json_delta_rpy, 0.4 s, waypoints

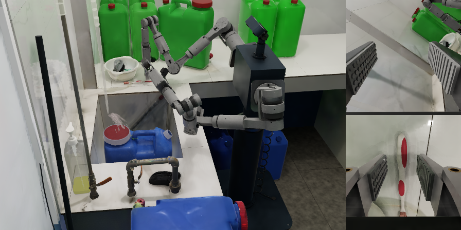R 481 -394 47, 0 0 -100, -8 100 0, 35. L 488 124 373, 31 -95 9, -51 -25 -82, 58. Camera 533 1560 1096, -9 -82 -56, -99 11 0

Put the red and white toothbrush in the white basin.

{"right": {"position": {"x": -0.7, "y": -0.3, "z": -27.0}, "rotation": {"roll": 0.0, "pitch": 0.1, "yaw": 0.3}, "grip": 0.46}, "left": {"position": {"x": -0.1, "y": 0.0, "z": 0.1}, "grip": 0.74}}
